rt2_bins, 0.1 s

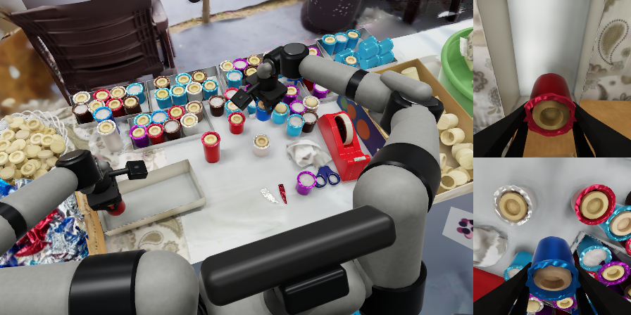R 522 -208 117, -1 0 -100, 93 35 -1, 44. L 383 256 96, -2 0 -100, -100 -7 1, 44. Camera -73 86 900, 50 -18 -85, -33 -94 0

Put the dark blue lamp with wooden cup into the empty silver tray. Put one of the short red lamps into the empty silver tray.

0 124 139 134 129 128 125 150 128 128 121 128 128 128 150
